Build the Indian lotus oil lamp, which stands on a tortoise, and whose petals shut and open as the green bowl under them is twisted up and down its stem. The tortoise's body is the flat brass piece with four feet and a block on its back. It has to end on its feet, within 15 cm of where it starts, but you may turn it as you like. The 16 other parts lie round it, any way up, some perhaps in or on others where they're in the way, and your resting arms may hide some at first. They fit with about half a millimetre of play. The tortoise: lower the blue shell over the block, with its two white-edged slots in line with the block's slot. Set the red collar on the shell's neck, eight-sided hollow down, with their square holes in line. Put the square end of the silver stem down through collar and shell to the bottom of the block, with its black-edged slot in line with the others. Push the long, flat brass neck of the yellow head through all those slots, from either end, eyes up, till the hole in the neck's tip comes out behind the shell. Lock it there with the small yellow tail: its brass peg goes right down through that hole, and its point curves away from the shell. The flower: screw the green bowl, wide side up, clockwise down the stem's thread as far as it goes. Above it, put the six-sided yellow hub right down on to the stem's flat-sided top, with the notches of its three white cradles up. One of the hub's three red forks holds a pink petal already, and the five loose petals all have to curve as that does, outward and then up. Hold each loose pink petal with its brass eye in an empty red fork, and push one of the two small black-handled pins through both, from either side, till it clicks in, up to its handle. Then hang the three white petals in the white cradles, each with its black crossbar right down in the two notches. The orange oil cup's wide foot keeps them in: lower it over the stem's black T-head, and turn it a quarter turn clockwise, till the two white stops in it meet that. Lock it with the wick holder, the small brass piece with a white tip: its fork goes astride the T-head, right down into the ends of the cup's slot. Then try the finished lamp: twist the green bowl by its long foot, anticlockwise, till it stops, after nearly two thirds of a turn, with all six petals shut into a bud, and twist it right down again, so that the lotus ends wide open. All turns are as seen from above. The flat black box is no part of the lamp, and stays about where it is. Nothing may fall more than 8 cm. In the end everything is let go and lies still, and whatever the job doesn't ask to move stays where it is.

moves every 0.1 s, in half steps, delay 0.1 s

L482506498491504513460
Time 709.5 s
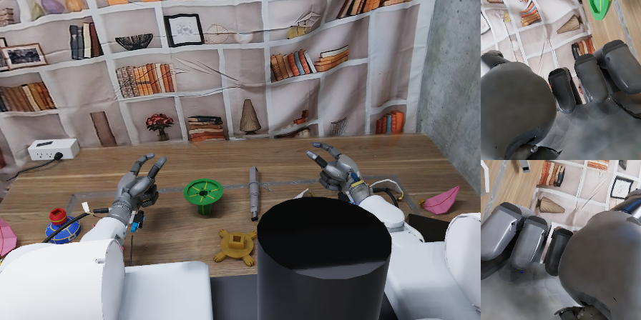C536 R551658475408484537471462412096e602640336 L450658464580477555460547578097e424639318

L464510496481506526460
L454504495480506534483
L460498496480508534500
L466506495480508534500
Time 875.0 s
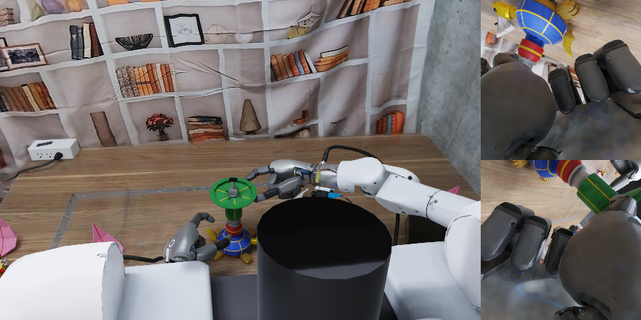C536 R511663438422545457535473410064e617617355 L490680423566551556436499577059e416636299

hold
hold
hold
hold
hold
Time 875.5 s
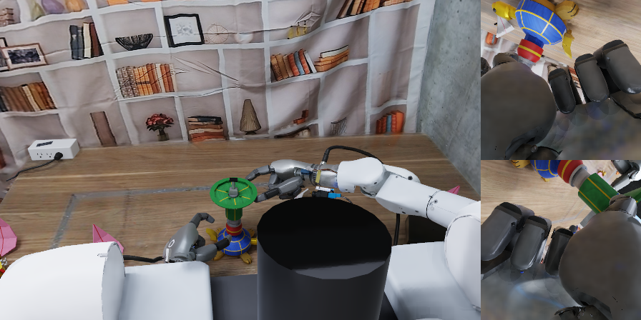C536 R511663438422545457535473410064e617617356 L489680423566551556436499577059e417637299

R483512492500488500500 L515510516
R469520487498480500500 L527518527
R475520491498484498500 L528514525
R484520496500484498500 L522510518
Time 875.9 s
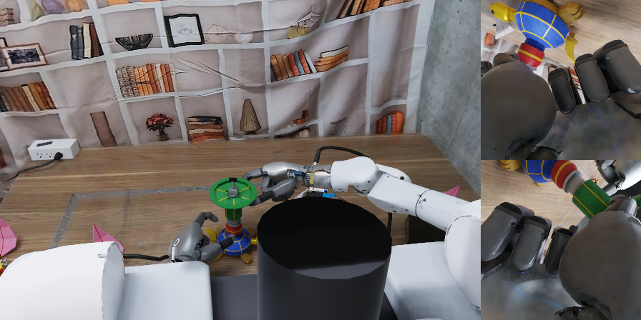C536 R507665436426545449543473414064e612619359 L492683426566551556436499577059e420639301

R482516496500484498500 L517510516
R482514498500486498500 L515508512
R490510497500486500500 L513508509
R492508495500484500500 L513508509
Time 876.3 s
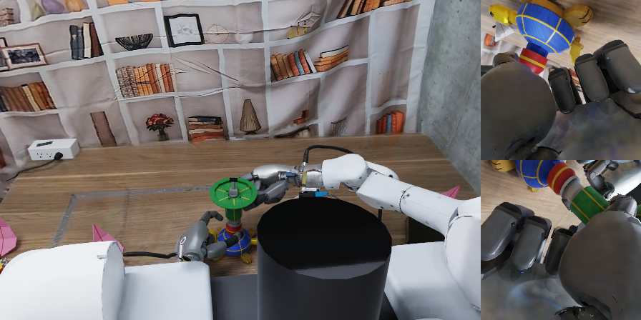C536 R503667434433545441553473419064e604620365 L495684429566551556436499577059e423641304

R494510497500486498500 L513506507e518510502
R494508501500486498500 L513506507e518510500
R492506499500484500500 L509506509
R492506499500486500500 L507508509
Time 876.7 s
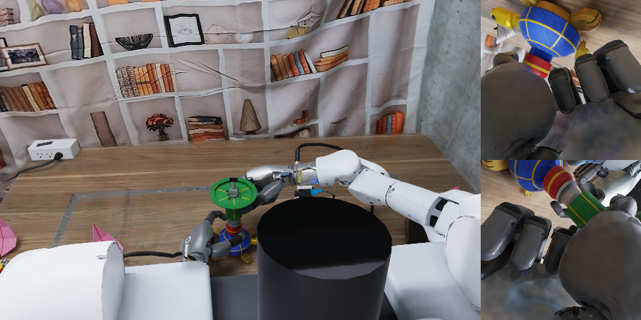C536 R501668432441545433562473426064e596620370 L498686430566551555436499577059e426642304

R500506504500494498500 L505502507
R505506507 L504500500
R504502502500500498463 L504500498502500500460
R500502500500500500463 L504500498502500500460
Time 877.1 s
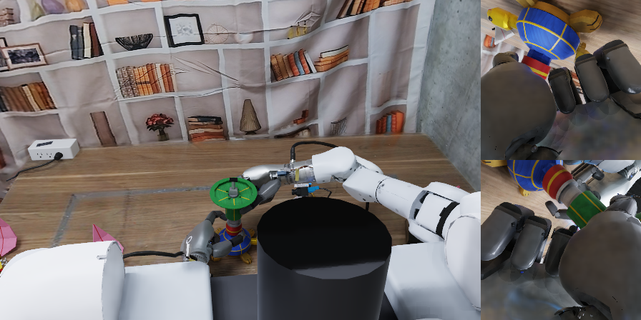C536 R500669432444545431565473429053e590619373 L498687431566551556436499577049e427643305

R500500500500500500488 L502500498500500500464
R500500500500500500489 L502500500500500500464
R500500500500500500489 L502500500500500500464
hold
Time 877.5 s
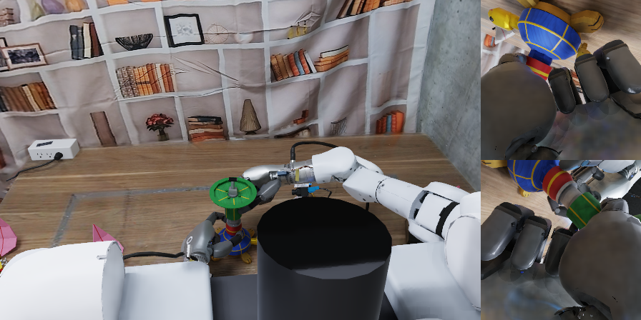C536 R500669432444545431565473429042e591619372 L498687431566550556436498577039e427643305

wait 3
R502502500500516500490
R504502502500532500490
R502502496500538500490
R500502496500538500490
R500500496500538500490
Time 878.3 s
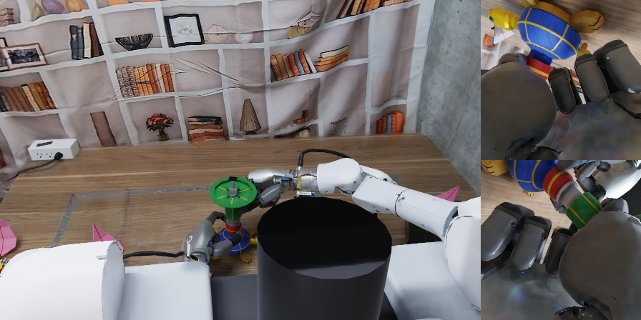C536 R500669433430545444549473417042e605621363 L498687432565551556436498576039e427643305

R502498496500538498490
R502498496500538498490
R502500496500538500490
R502500498500538500490
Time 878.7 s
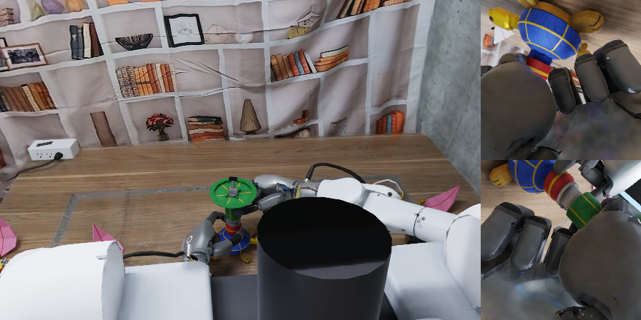C536 R500670432418545465524472407042e616622351 L498687432565551556436498576039e427643305

R502500498500538500490
R500498496500538500490
R498498496500538500490
R498498498500538500490
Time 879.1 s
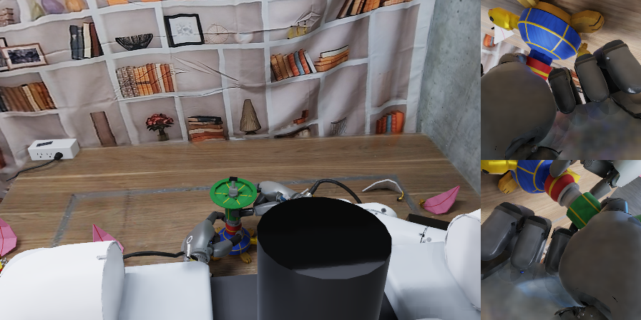C536 R500670432412545489497472404042e618625343 L498687432565551556436498576039e427643305

R500498498500538500490
R500498498500538500490
R500500498500538500490
R498502498500538500490
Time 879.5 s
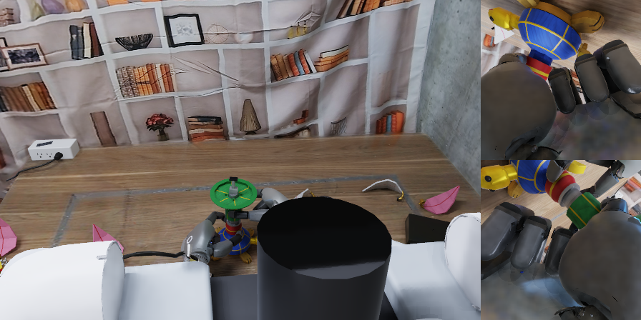C536 R500670432412546514471472408042e613633337 L498687432565550556436498577039e427643305

R498504496500538500490
R500504496500522500490
R500502496
R502502500500500500527
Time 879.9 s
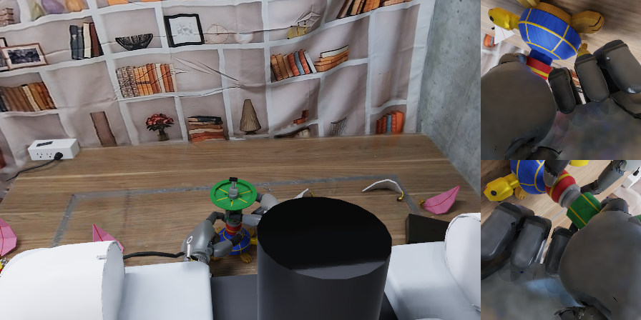C536 R500671431417546532453473416042e603641332 L498687432565550556436498576039e427643305

R502502500500500500527
R500502500500500500515e495504491
Re495504491
hold
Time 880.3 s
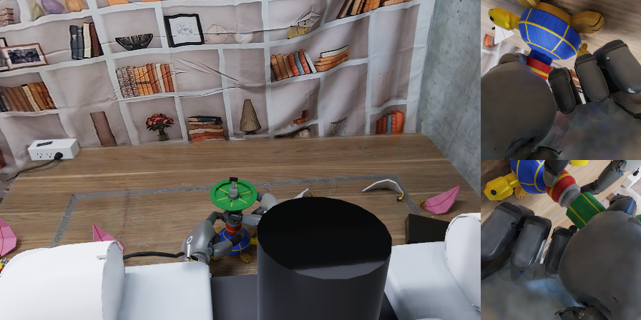C536 R500670431417546532453473416063e603641332 L498687432565550556436498576039e427643305

hold
hold
R504500502500484500500
R506500505500468500500
R511498509502464500500
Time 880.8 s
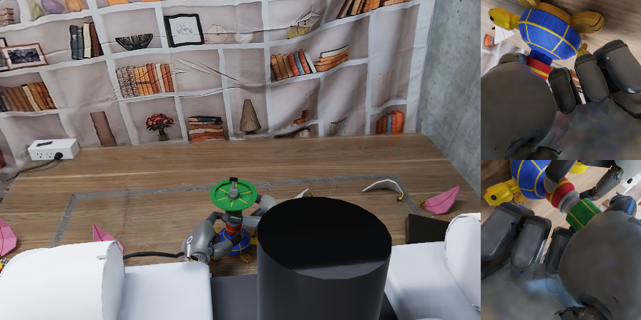C536 R499672430414546524460472413063e606639333 L498687432565550556436498576039e427643305

R504496504502464500500
R504502502502464498500
R505500507502462498500
R507502509500462500500
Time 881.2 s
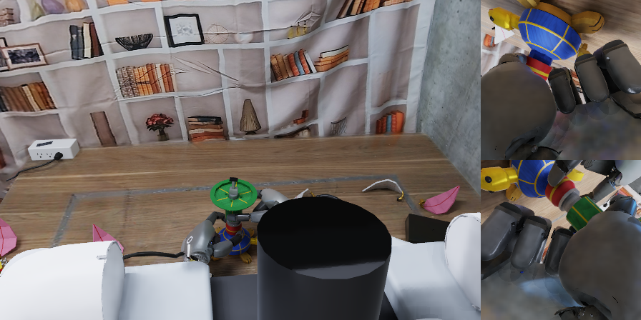C536 R500671430411545500486472405063e616629339 L498687432565550556436498577039e427643305

R507502511500464498500
R505502509502464498500
R501500506502464498500
R505502509500464498500
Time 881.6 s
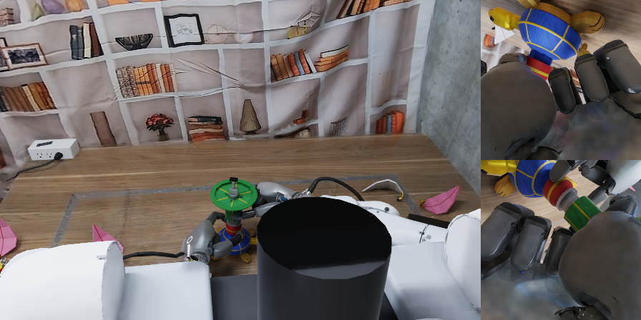C536 R500671431414545475513472405063e617624346 L498687432565550556436498577039e427643305

R503502508500464500500
R505504513502464500500
R505506511500464498500
R505504513500464498500
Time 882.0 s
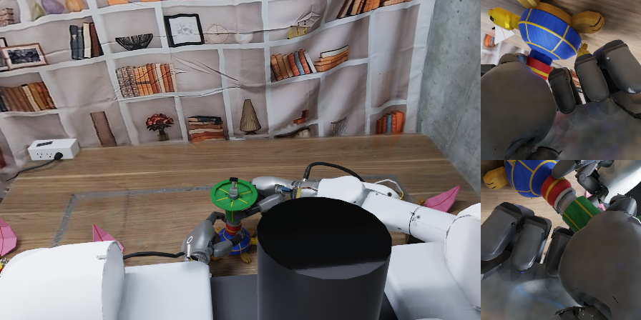C536 R499671430424544453539473412063e611623356 L498687432565550556436498577039e427643305

R505500515502464498500
R507502515500464498500
R508504517500466498500
R508508517500482496500
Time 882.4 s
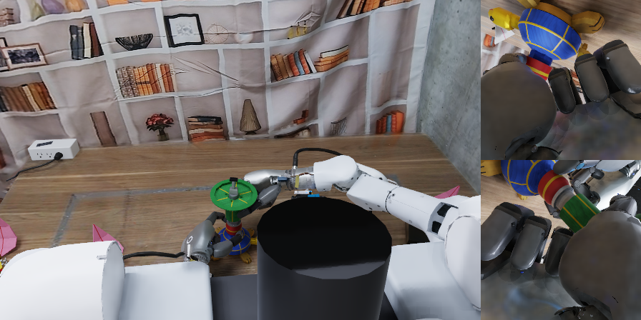C536 R499670430440544433562473427063e597621368 L498687432565550556436498577039e427643305

R511510515
R510506505500502498463
R500504496500500500463
R498502496500498500488
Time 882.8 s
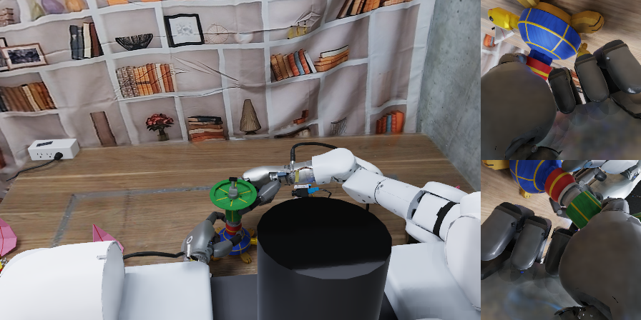C536 R500670433444545431565473429043e588619373 L498687432565550556436498577039e427643305

R498502498500498500489
R500504498500500500489
hold
hold
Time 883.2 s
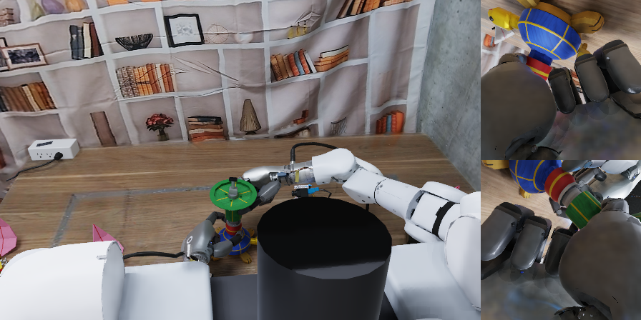C536 R500670433444545431565473429043e588619373 L498687432565550556436498577039e427643305

hold
hold
R502504500500516498490
R504504502500532498490
R502504498498538500490
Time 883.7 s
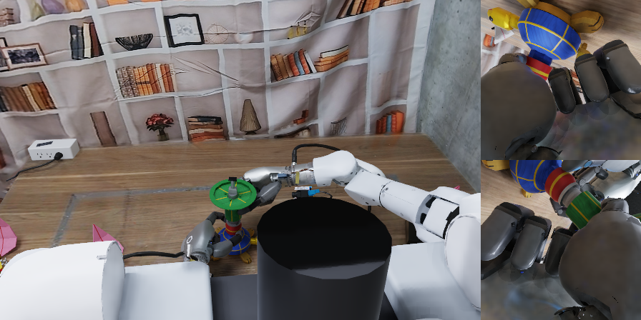C536 R500670433439546435560473425042e595620370 L498687432565550556436498576039e427643305

R502504498498538500490
R502502498500538500490
R502502498500540498490
R502502498500540498490
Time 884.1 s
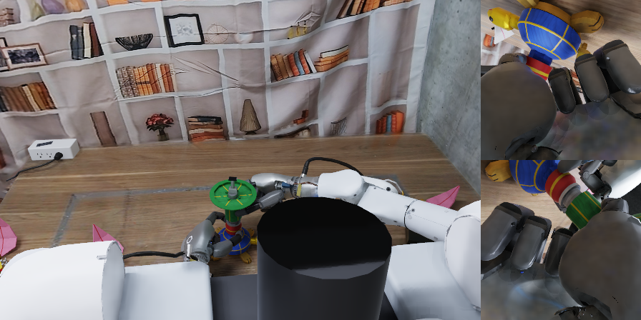C536 R500671433423545454537473411042e611622357 L498687432565550556436498577039e427643305

R502502498500538500490
R504502498498538500490
R504502498498540500490
R502500498500540498490
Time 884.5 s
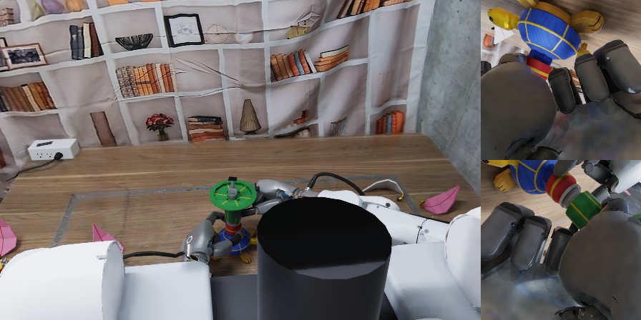C536 R500671432414545477511473404042e617624347 L498687432565550556436498577039e427643305

R500500498500538498490
R500500498498538500490
R500502500498538500490
R500502500500538500490
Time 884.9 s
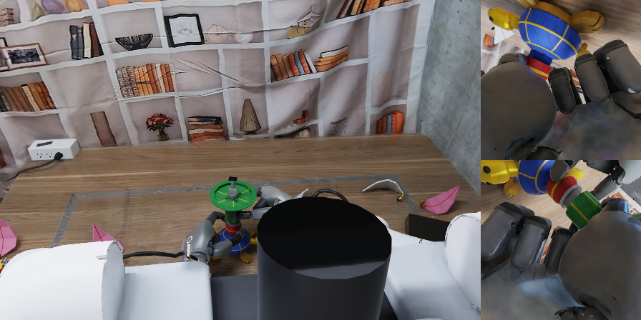C536 R500671432411545502484473405042e616629340 L498687432565550556436498577039e427643305

R502502500500538500490
R502504498498538500490
R500506496498538500490
R500506498500522500490
